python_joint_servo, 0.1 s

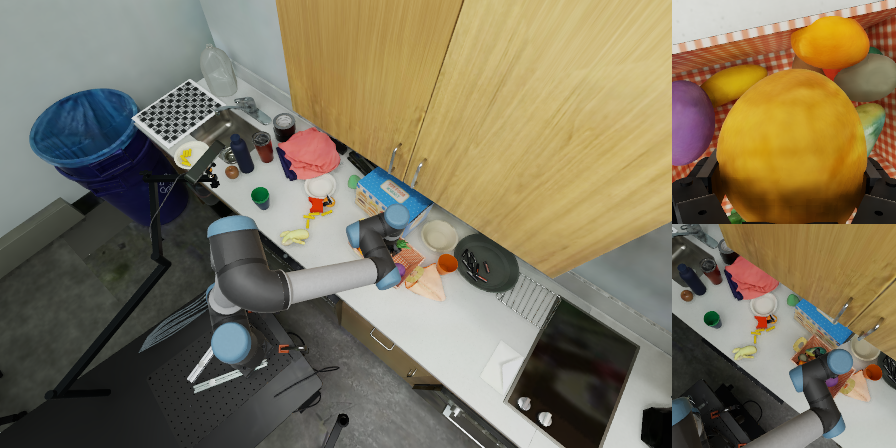R joints -210 -70 95 -118 -85 -191, 612 -167 168, 9 6 -99, 31 95 8, 63. Camera 123 -327 1272, 35 29 -89, 64 -77 0
arm.servo_j([-3.658, -1.213, 1.657, -2.066, -1.478, -3.340])
arm.gripper.move(0.063)

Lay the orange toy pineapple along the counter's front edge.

arm.servo_j([-3.660, -1.213, 1.654, -2.066, -1.477, -3.339])
arm.gripper.move(0.023)
